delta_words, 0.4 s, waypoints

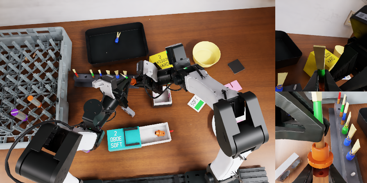R -11 791 342, -87 49 2, 3 1 100, 19. L -47 755 336, 55 5 83, 77 -40 -49, 8. Camera 915, -1 93 36, 100 1 0

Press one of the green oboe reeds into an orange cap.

R left 4 up 4 near 4 ccw 1 tipleft 1 close 4 L right 4 down 10 near 3 tipnear 2 cw 1 tipleft 1 open 31
